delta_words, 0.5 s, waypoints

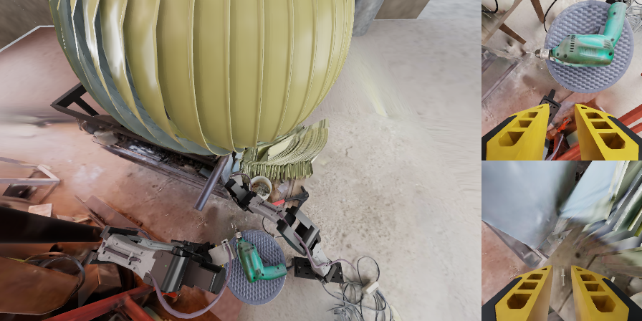R -72 857 319, -22 71 66, 96 3 29, 21. L -123 672 -31, 29 95 13, 42 -1 -91, 30. Camera 887, -5 87 49, 100 6 0

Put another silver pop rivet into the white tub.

R right 2 down 28 near 7 tipnear 1 tipright 2 open 1 L right 0 open 1
